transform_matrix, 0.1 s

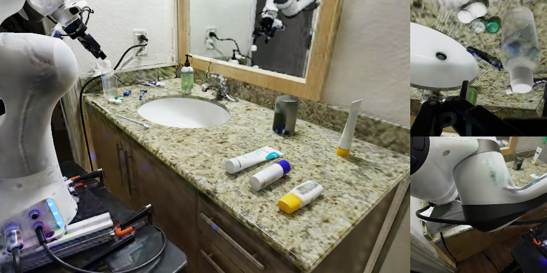R 446 503 178, 53 -22 -82, 22 97 -12, 88. Camera -98 -579 373, 66 61 -43, 68 -73 2
matrix: -0.819 0.223 0.529 0.446 0.122 0.968 -0.219 0.503 -0.561 -0.115 -0.820 0.178; gripper: 0.088

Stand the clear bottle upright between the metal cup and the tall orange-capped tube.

matrix: -0.792 0.258 0.553 0.441 0.163 0.963 -0.215 0.516 -0.588 -0.080 -0.805 0.167
